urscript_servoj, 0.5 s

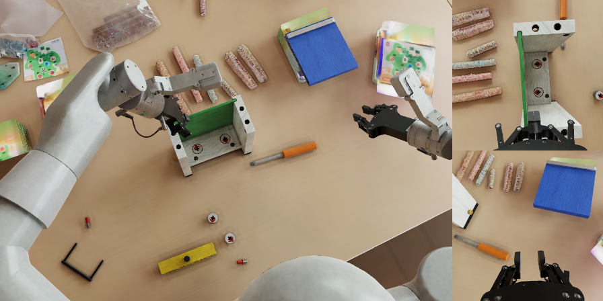R joints 59 105 -93 -120 80 9 7, 375 -348 182, 68 34 -65, 38 -92 -8, 24. L joints -97 27 109 -75 -51 34 -54, 485 42 210, 1 -38 -92, -100 -3 0, 0. Camera 130 64 1126, 27 -9 -96, -32 -95 0
servoj([1.0242, 1.8300, -1.6168, -2.0967, 1.3970, 0.1507, 0.1154]) # right
rq_move(169) # right
servoj([-1.6962, 0.4683, 1.8990, -1.3087, -0.8879, 0.5976, -0.9394]) # left
rq_move(255) # left

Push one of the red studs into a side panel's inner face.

servoj([1.0822, 1.5207, -1.4933, -2.2291, 1.6626, 0.6740, -0.1663]) # right
rq_move(172) # right
servoj([-1.4571, 0.9368, 1.8071, -1.5070, -0.9103, 0.1526, -0.8969]) # left
